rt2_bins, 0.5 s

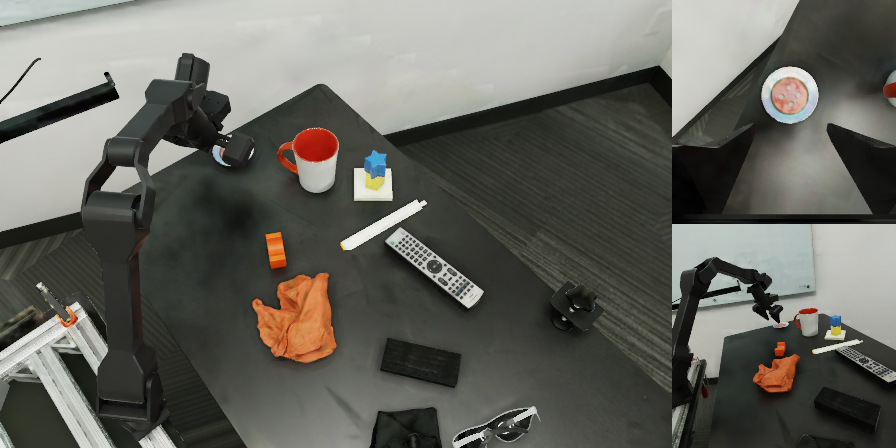R 391 332 58, 31 15 -94, 40 -91 -1, 85. Camera 78 -380 936, 36 40 -84, 75 -67 0

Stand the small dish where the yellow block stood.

0 134 131 113 127 128 129 1
